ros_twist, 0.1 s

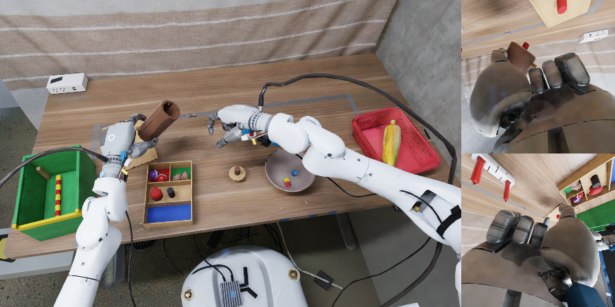R 557 45 177, 4 41 -91, -98 -14 -10, 33, tips -50 -140 234, -47 -182 234, -20 -142 134, 1 -143 131, 21 -149 124. L 624 240 167, 56 -32 -76, 81 38 44, 57, tips -71 133 220, -73 204 220, -32 149 122, -11 150 120, 9 156 113. Camera 68 86 850, 53 -10 -84, -18 -98 0

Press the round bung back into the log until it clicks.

right_twist: {linear: {x: -0.116, y: -0.141, z: -0.166}, angular: {x: -0.49, y: 0.01, z: 0.06}}
right_gripper: {position: 0.036}
right_thumb: {thumb_x: 0.000, thumb_y: 0.000, thumb_z: 0.000}
right_index: {index_x: 0.000, index_y: 0.000, index_z: 0.000}
right_middle: {middle_x: 0.000, middle_y: 0.000, middle_z: 0.000}
right_ring: {ring_x: 0.000, ring_y: 0.000, ring_z: 0.000}
right_little: {little_x: 0.000, little_y: 0.000, little_z: 0.000}
left_twist: {linear: {x: 0.000, y: 0.000, z: 0.000}, angular: {x: 0.00, y: 0.00, z: 0.00}}
left_gripper: {position: 0.014}
left_thumb: {thumb_x: 0.000, thumb_y: 0.000, thumb_z: 0.000}
left_index: {index_x: 0.000, index_y: 0.000, index_z: 0.000}
left_middle: {middle_x: 0.000, middle_y: 0.000, middle_z: 0.000}
left_ring: {ring_x: 0.000, ring_y: 0.000, ring_z: 0.000}
left_little: {little_x: 0.000, little_y: 0.000, little_z: 0.000}
